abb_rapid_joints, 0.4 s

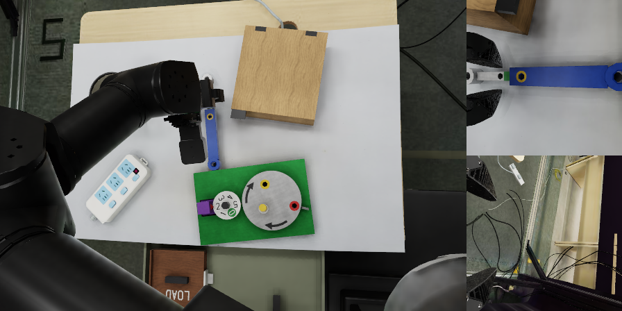R joints 8 -8 -19 -116 11 44 43, 486 -335 195, 79 22 -57, 27 -96 0, 92. L joints -55 65 -98 -80 -71 -25 -23, 369 427 13, 21 3 -98, -11 99 1, 31. Camera 147 216 865, 10 17 -98, 3 -99 -17
T_ROB_R: MoveAbsJ [7.6,-7.6,-19.0,-116.0,10.8,44.3,42.5], vmax, fine, tool0;
T_ROB_R: g_MoveTo 92.4;
T_ROB_L: MoveAbsJ [-54.5,65.4,-98.2,-80.3,-70.7,-24.7,-22.8], vmax, fine, tool0;
T_ROB_L: g_MoveTo 30.7;

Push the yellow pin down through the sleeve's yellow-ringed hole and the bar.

T_ROB_L: MoveAbsJ [-58.1,74.8,-95.9,-93.8,-64.5,-27.1,-31.1], vmax, fine, tool0;
T_ROB_L: g_MoveTo 31.6;
